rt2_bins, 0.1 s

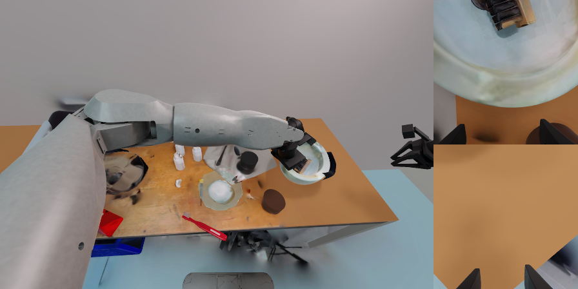R 470 -576 211, 23 30 -93, 79 -62 -1, 28. L 500 -215 154, 11 -33 -94, -91 -41 4, 49. Base. Head 0 48. Camera 157 58 657, 66 0 -75, 0 -100 0

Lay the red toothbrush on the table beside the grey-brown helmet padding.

0 128 128 128 128 128 128 174 119 133 133 124 128 120 118 128 128 128 128 128
